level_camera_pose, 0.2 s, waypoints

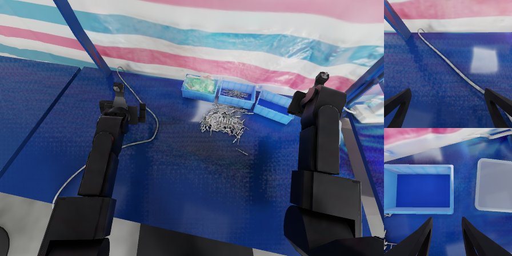R 372 483 351, 20 88 43, 90 1 -44, 40. L -233 507 393, -6 52 85, 99 13 -1, 99. Base. Camera 584, 1 86 50, 100 -1 0
R593621338520588543590501456040 L442627348494552585599513499099 B500500500

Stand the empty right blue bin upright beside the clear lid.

R595624342520588543590501457040
